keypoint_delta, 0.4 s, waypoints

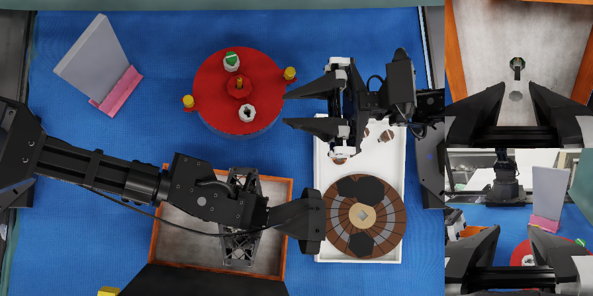R 94 585 190, -100 -2 0, 0 -2 100, 31. L 16 697 27, 0 100 0, -8 0 -100, 27. Camera 792, -2 98 21, 100 2 0

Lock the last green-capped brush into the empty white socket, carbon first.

R502507499500501497500503506 L500500500499500496500500505
